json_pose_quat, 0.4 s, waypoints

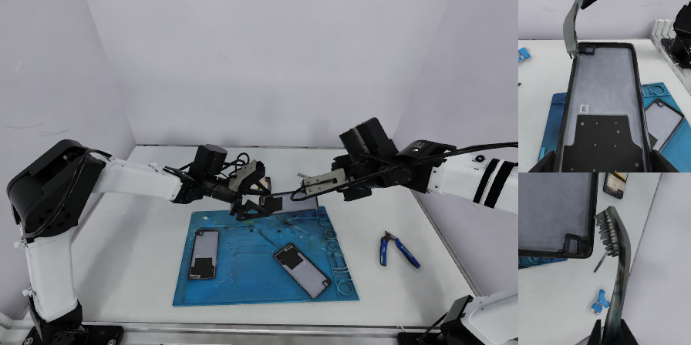R 320 -188 220, 69 18 -71, 66 25 71, 14. L 298 -11 149, -4 -94 -35, -100 3 1, 74. Camera -168 5 656, 76 1 -65, 2 -100 1
{"right": {"position": [0.320, -0.188, 0.220], "rotation": [0.246, 0.537, 0.751, 0.293], "gripper": 0.014}, "left": {"position": [0.298, -0.011, 0.149], "rotation": [0.412, 0.573, -0.590, 0.393], "gripper": 0.074}}

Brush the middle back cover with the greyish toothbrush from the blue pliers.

{"right": {"position": [0.335, -0.207, 0.274], "rotation": [0.218, 0.531, 0.734, 0.363], "gripper": 0.000}, "left": {"position": [0.319, -0.021, 0.159], "rotation": [0.449, 0.551, -0.533, 0.459], "gripper": 0.063}}
